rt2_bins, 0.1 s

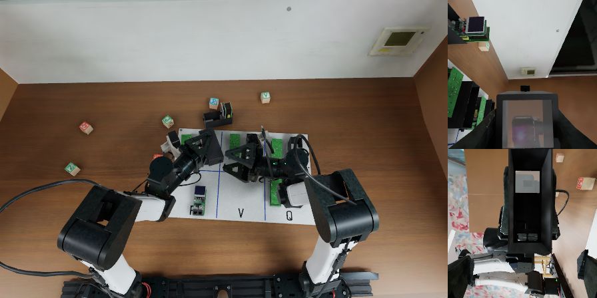R 321 -28 175, 15 99 4, 0 5 -100, 93. L 394 31 172, 76 -65 -3, 1 -4 100, 40. Camera -6 -3 899, 45 -2 -89, -3 -100 0

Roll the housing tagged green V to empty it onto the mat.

0 128 130 128 127 127 128 6 128 128 127 127 128 126 185
